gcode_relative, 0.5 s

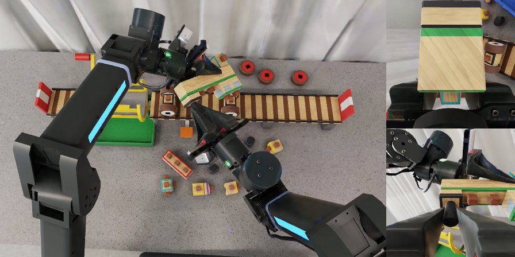R 386 -3 291, 79 61 2, 55 -71 -44, 16. L 485 -43 263, 5 -86 -51, -4 50 -86, 31. Camera 150 3 845, 33 1 -94, -1 -100 -1

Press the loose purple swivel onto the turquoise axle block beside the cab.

T1 G91 G1 X0.2 Y-0.1 Z0.3 A0.0 B-0.1 C-0.1 S31.6
T2 G91 G1 X-0.8 Y-0.8 Z-0.5 A0.0 B0.0 C0.0 S0.0
